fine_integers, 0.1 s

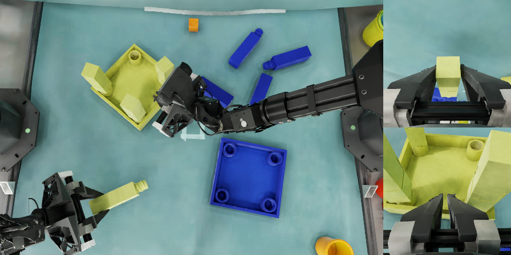R 83 80 39, 45 70 -55, 84 -54 0, 4. L -172 197 68, 13 -45 -89, 91 42 -8, 30. Camera -131 7 668, 21 -1 -98, 0 -100 1
8276,7959,3928,-21308,-11602,-11422,443,-17150,19690,6785,14595,23285,-4520,3032

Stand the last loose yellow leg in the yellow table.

8389,7475,3070,-21512,-11759,-11320,448,-15368,18296,10504,12398,25183,-5247,1668
